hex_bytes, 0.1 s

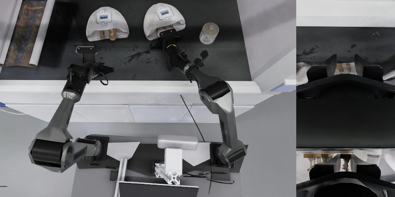R 62 830 621, -32 35 88, -94 -1 -34, 18. L -226 756 389, 0 85 53, -100 0 -1, 39. Camera 852, 0 95 31, 100 0 0

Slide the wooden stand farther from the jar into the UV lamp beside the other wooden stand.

7F5804823800800800F5B800800800800800800892
